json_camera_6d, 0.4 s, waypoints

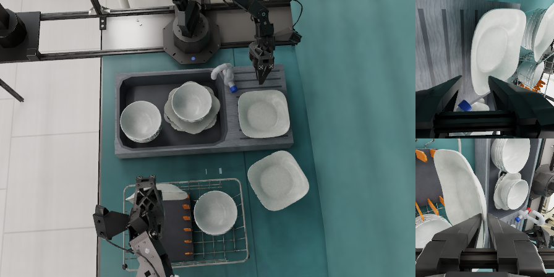R -139 135 998, -5 -35 94, -8 -93 -35, 3. L 169 -190 1251, 8 86 50, 7 50 -86, 33. Camera 1275, 0 -29 -96
{"right": {"position": [-0.139, 0.135, 0.998], "rotation": [-0.995, 0.097, -0.020, -0.084, -0.933, -0.351], "gripper": 0.003}, "left": {"position": [0.169, -0.190, 1.251], "rotation": [0.994, -0.108, 0.023, 0.074, 0.498, -0.864], "gripper": 0.033}}

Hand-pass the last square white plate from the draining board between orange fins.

{"right": {"position": [-0.138, 0.142, 1.029], "rotation": [-0.999, 0.052, -0.010, -0.046, -0.943, -0.329], "gripper": 0.000}, "left": {"position": [0.172, -0.168, 1.276], "rotation": [0.996, -0.084, 0.027, 0.066, 0.501, -0.863], "gripper": 0.035}}
